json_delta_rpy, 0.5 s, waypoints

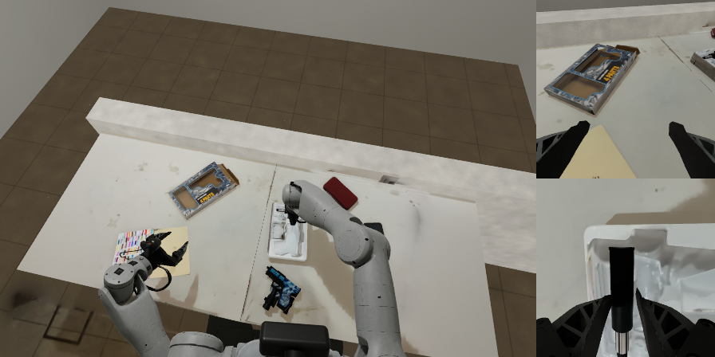R 545 -27 29, 17 2 -99, -99 2 -17, 28. L 358 398 153, 74 -33 -59, -39 -92 2, 82. Camera 77 49 1173, 48 3 -88, 8 -100 1

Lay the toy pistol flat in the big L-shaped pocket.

{"right": {"position": {"x": 2.1, "y": -1.8, "z": 34.0}, "rotation": {"roll": 0.1, "pitch": -0.2, "yaw": -0.4}, "grip": 0.33}}
